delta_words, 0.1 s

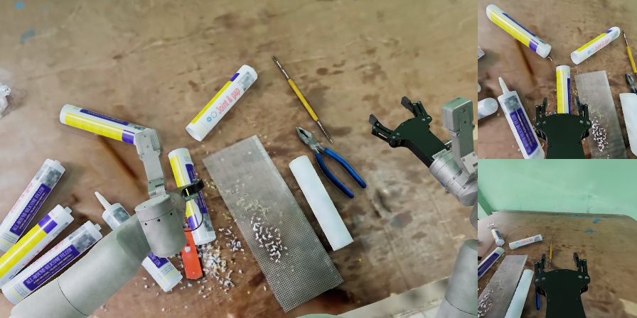R 296 831 417, -48 27 83, 87 1 50, 71. L -128 961 301, -3 86 50, 94 -15 31, 71. Camera 1048, 0 93 36, 100 0 0

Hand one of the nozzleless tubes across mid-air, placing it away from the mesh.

L right 15 down 9 away 3 tipnear 1
